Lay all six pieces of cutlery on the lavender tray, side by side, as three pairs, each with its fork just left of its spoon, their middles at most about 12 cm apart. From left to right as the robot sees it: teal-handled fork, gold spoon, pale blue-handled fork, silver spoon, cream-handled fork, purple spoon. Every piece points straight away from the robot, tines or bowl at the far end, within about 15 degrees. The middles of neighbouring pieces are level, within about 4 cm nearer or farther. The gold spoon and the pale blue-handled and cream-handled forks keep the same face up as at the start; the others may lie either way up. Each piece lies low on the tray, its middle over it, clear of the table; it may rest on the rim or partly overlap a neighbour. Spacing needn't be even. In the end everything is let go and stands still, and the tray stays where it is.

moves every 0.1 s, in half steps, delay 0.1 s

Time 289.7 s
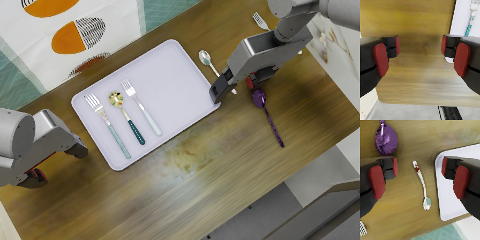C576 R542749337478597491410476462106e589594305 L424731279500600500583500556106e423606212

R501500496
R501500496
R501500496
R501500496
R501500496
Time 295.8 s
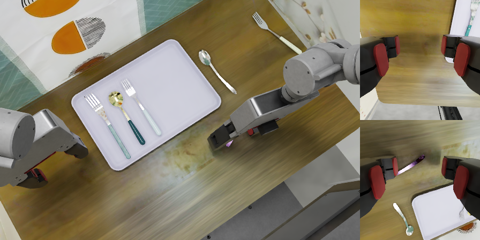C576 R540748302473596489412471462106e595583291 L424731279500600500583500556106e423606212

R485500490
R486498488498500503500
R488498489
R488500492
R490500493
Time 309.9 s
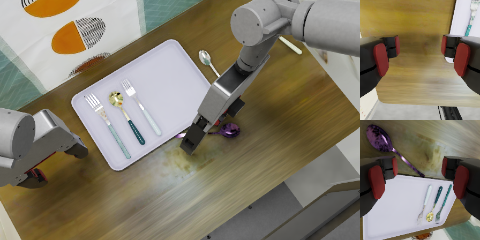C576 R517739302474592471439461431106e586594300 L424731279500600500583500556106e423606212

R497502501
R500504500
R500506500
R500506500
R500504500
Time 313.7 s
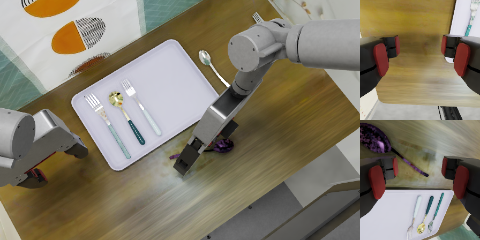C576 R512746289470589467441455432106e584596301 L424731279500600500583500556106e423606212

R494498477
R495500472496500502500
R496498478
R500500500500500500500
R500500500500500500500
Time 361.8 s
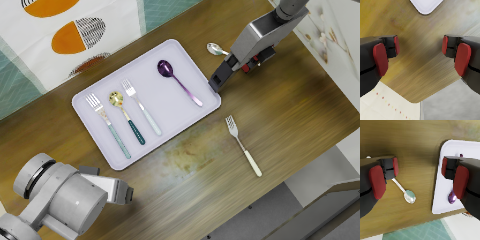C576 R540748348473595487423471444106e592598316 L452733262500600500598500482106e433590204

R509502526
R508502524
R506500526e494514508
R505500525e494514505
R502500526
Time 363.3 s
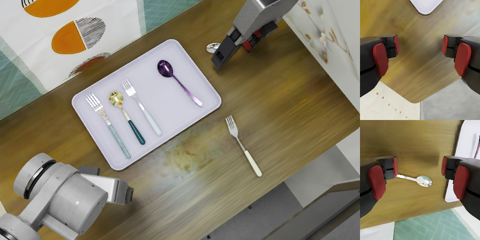C576 R543747365473595488423471444106e592606324 L452733262500600500598500482106e433590204

R501458498
R498476511504506498500
R494496523509510494500
R492502529512510493500
R494504523511508495500
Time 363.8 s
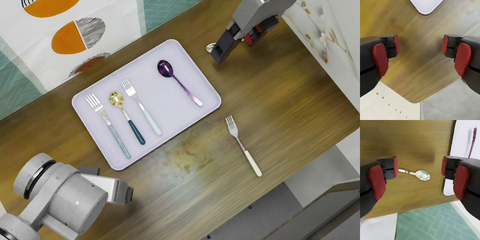C576 R542741367475596492420475446106e591603320 L452733262500600500598500482106e433590204

R495504525511510495500
R495504525510512492500
R495504525510510492500
R494504523509508494500
R495504521508508496500
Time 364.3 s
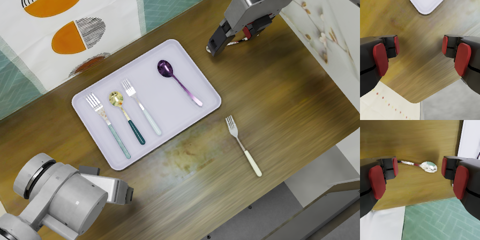C576 R541742373480598503414484452106e586604314 L452733262500600500598500482106e433590204

R494502520508508496500
R495502518508508496500
R496502517508506496500
R497504515505506496500
R497502512505504496500
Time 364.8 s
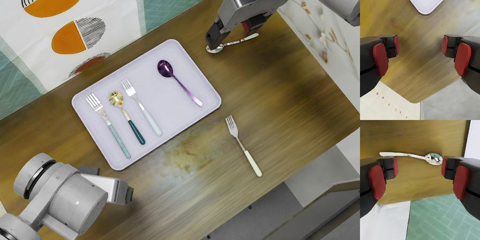C576 R540743378484598511410491457106e582606310 L452733262500600500598500482106e433590204

R499502509504504498500
R499502509504504498500
R498502511
R497502508504502498500
R497502508504504498500
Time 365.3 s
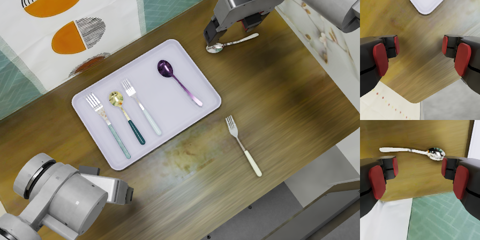C576 R539743381487598515409494460106e580609308 L452733262500600500598500482106e433590204

R497500508
R498500506501502498500
R498500506503504499500
R499502504
R499502504501502498500
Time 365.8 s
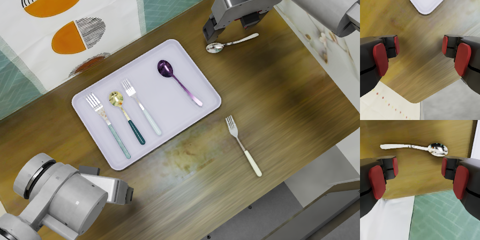C576 R538743383489598518407496462106e579610307 L452733262500600500598500482106e433590204

R499502504
R501502503503502499500
R499500504
R497500505501502498500
R499502504
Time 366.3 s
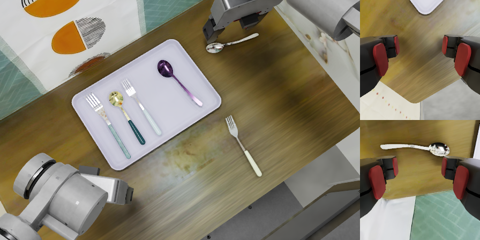C576 R538744384490598519407497464106e578611307 L452733262500600500598500482106e433590204

R501500506502502497500
R499500504
R498502503503502499500
hold
hold
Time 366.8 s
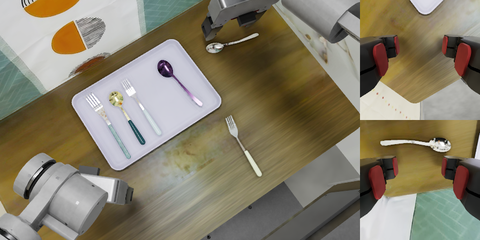C576 R538744385492597521406499465106e577612306 L452733262500600500598500482106e433590204

hold
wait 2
L515502506501508498500
L532504510503516499500
L559508516504530498500
L581510519504542498500
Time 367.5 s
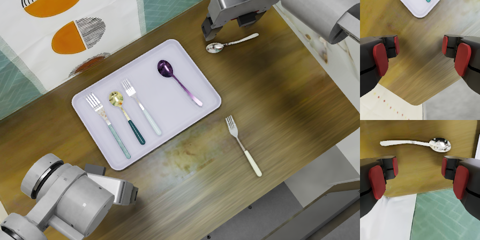C576 R538744385492597521406499465106e577612306 L456734263500600501596500473106e434590206

L595512524505548496500e547494537
L597514525505548496500e556492538
L598514523504548498500
L600514524504550498500
L598514526503550495500
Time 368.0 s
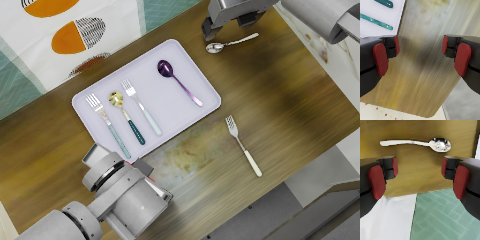C576 R538744385492597521406499465106e577612306 L481738268504600504576499435106e445590215

L598516523503550495500e555510540
L596516522504548498500e565506537
L594514523504546498500
L591506533507526490500
L590502542507506483500e523510516
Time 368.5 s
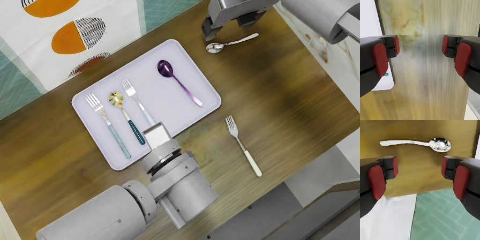C576 R538744385492597521406499465106e577612306 L506741276510599505542500409106e456595225

L591500548509500480500e521508512
L591502548509500480500
L589502546509500480500
L587506543509500480500
L591508548511500476500
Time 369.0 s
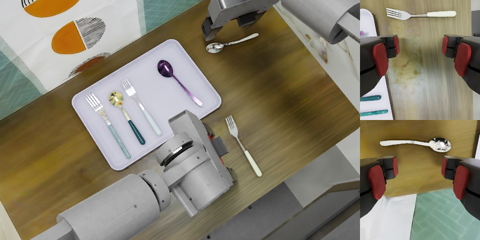C576 R538744385492597521406499465106e577612306 L530741288528595513541500409106e459600230

L591510548511500476500
L580512542510500478500
L573512538508500481500
L555510530506500485500
L543508522505500489500
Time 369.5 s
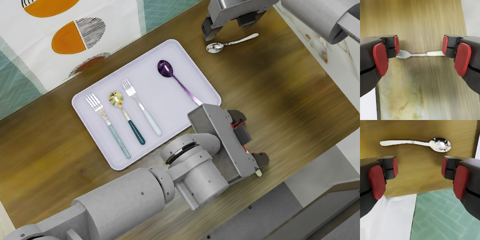C576 R538744385492597521406499465106e577612306 L552744299546586521541500409106e460608235

L522504510
L506502502
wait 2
L499502502
L498508503
L498510503
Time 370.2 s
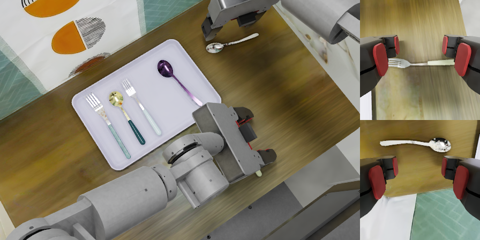C576 R538744385492597521406499465106e577612306 L555745301549585522541500409106e461611237

L498510503
L498508503
L498508503e488514504
L498506503e488514504
L499506502
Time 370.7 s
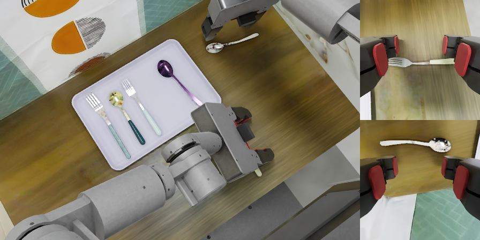C576 R538744385492597521406499465106e577612306 L554748302548585522541501409106e460614238

L502508501
L502508501
L502508501
L502508501
L502508501
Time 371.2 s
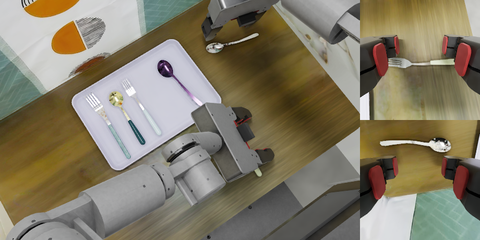C576 R538744385492597521406499465106e577612306 L555749302549585522540501409106e460615239

L502508501
L502508501
L500508500e491512503
L500508500e491514503
L499506502
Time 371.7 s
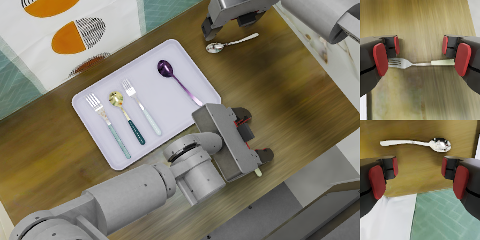C576 R538744385492597521406499465106e577612306 L555751303549585522541501409106e460617239

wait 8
L500500500
hold
hold
hold
L498500499
L500500500
hold
hold
hold
hold
hold
hold
hold
L498496499
L497494498
L497496498
L497498498
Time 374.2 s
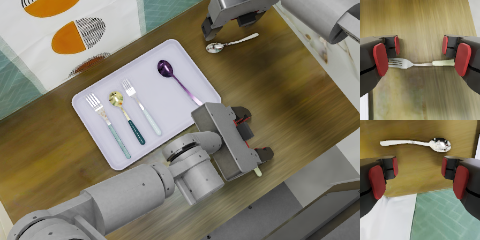C576 R538744385492597521406499465106e577612306 L555751303549584523541501409106e459618239

L490500490499500502500
L483500489498500503500
L479500488497500505500
L477500487497500508500
L479500488498500506500
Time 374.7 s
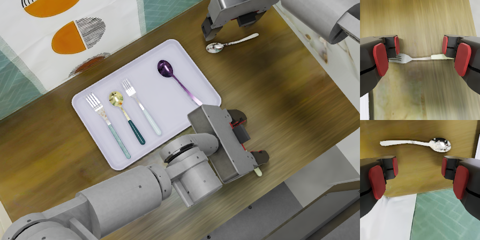C576 R538744385492597521406499465106e577612306 L551751300546586521541500409106e458616239

L479500488498500506500e492494494
L476500486497500505500
L476500486497500505500
L487500491e505488496
L485500490498500506500
